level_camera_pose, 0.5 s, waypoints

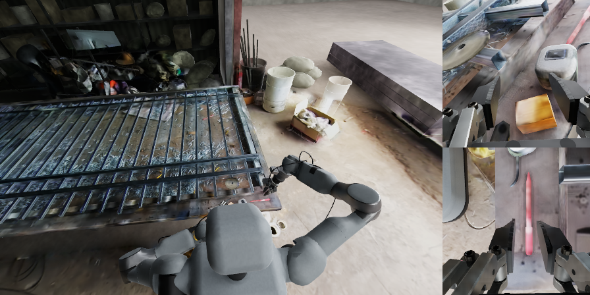R 250 1039 591, -34 94 -4, -9 1 100, 24. L 42 1093 560, 55 37 75, 68 32 -66, 49. Camera 1153, -2 71 70, 100 3 0
R563760398466594496491501600024 L511773390555537575568532434049

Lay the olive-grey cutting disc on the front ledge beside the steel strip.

R563754398466594497491500600025 L512769392550532580556559442040
